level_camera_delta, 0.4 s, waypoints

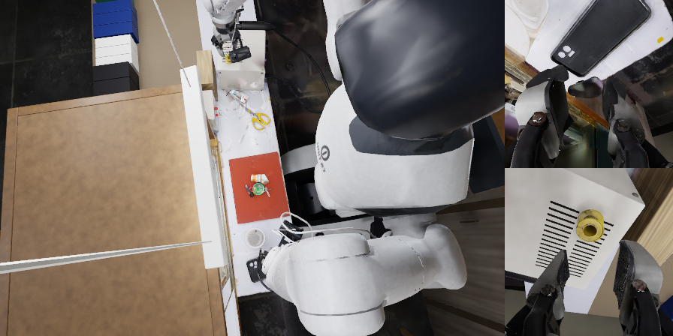R -92 874 667, 0 100 0, -93 0 -38, 42. L 74 938 -79, -2 100 0, 86 2 -52, 28. Camera 1094, 0 97 24, 100 0 0

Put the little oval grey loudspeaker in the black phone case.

R500500500500500500499 L491594472499516498472
